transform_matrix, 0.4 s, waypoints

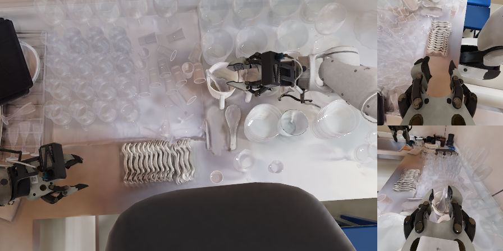R 467 -104 161, 10 98 -20, 99 -7 13, 34. L 255 249 166, 14 -75 -64, -98 -19 0, 44. Camera 187 12 954, 20 -1 -98, -6 -100 0
right matrix: -0.108 0.989 0.098 0.467 0.207 -0.074 0.975 -0.104 0.972 0.126 -0.197 0.161; gripper: 0.034
left matrix: 0.123 -0.983 0.140 0.255 -0.630 -0.186 -0.754 0.249 0.767 0.004 -0.642 0.166; gripper: 0.044

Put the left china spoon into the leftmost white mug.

right matrix: -0.110 0.988 0.104 0.432 0.207 -0.079 0.975 -0.157 0.972 0.129 -0.196 0.206
left matrix: 0.123 -0.983 0.139 0.256 -0.630 -0.185 -0.754 0.249 0.767 0.005 -0.642 0.166
